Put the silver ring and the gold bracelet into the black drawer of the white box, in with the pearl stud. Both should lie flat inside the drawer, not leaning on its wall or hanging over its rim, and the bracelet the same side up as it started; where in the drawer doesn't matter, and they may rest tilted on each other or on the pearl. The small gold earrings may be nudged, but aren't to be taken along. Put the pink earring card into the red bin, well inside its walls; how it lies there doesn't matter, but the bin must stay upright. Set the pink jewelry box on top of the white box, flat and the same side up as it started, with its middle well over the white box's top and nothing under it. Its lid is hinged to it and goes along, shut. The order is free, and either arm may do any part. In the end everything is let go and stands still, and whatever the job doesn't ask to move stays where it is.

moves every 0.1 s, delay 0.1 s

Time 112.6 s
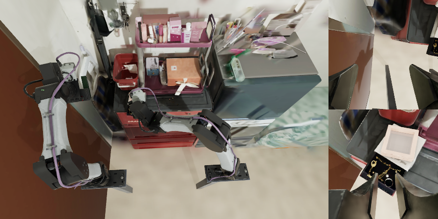C563 R465706364454539580588506548028 L406675359491577563599499515086

R537468486500502502512
R545483495497503497508
R550493498495502494513
R552498501494501493512
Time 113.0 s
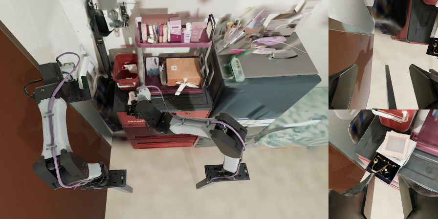C563 R474697360454539580588508547045 L406675359491577563599499515086

R552500499493500493508
R551500497493499493512
R550500495493498492512
R549501494493498492507
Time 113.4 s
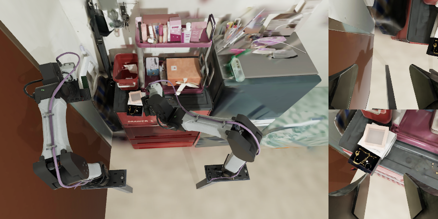C563 R489695362458547578589507545063 L406675359491577563599499515086

R550502494494497491513
R550504494494497491512
R548505494494496490508
R535505493495496492500
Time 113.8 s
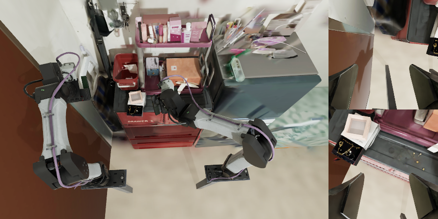C563 R503694363462553575590504543075 L406675359491577563599499515086

R529505492496496493512
R526506491496496493512
R527505492496497494507
R525503494497497495500
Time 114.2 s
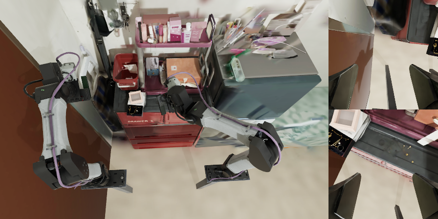C563 R510694362463559572590502544087 L406675359491577563599499515086

R522503493498497496500
R519503493499497496500
R514504493499497496500
R513503494499497497500
